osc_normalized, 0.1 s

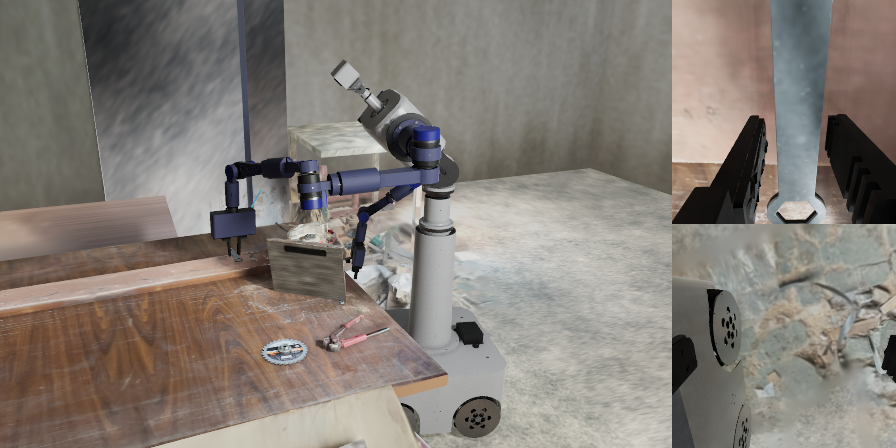R 227 -421 -327, 14 1 -99, -3 -100 -1, 82. L 744 218 72, 2 2 -100, -95 -31 -3, 25. Base. Camera 615 2145 867, -11 -93 -34, -99 12 0

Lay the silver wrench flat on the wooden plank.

[-0.002, -0.001, 0.000, 0.000, 0.000, 0.000, -1.00, -0.025, -0.059, -0.015, -0.008, 0.008, -0.021, 0.82, 0.000, 0.000, -0.001]
